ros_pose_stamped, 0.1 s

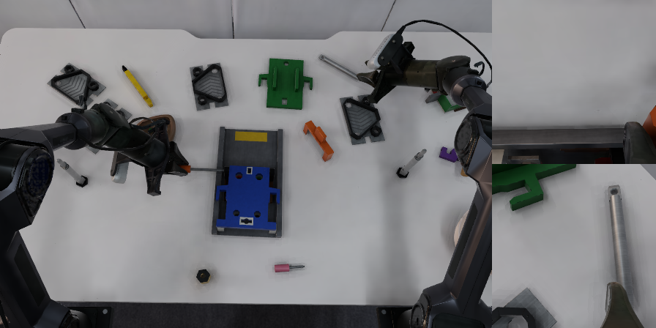R 574 -298 54, 53 51 -68, 79 -58 17, 33. L 327 140 50, -3 -51 -86, 100 -5 -1, 16. Camera -1 1 858, 38 0 -92, -1 -100 0
right_pose: {position: {x: 0.5738, y: -0.2975, z: 0.0541}, orientation: {x: -0.801, y: -0.443, z: -0.388, w: 0.107}}
right_gripper: {position: 0.0328}
left_pose: {position: {x: 0.3273, y: 0.1399, z: 0.0496}, orientation: {x: 0.696, y: 0.667, z: -0.195, w: 0.181}}
left_gripper: {position: 0.0157}

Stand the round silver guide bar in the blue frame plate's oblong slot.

right_pose: {position: {x: 0.5807, y: -0.2898, z: 0.0499}, orientation: {x: -0.804, y: -0.436, z: -0.390, w: 0.108}}
right_gripper: {position: 0.0317}
left_pose: {position: {x: 0.3273, y: 0.1400, z: 0.0496}, orientation: {x: 0.695, y: 0.668, z: -0.195, w: 0.181}}
left_gripper: {position: 0.0000}
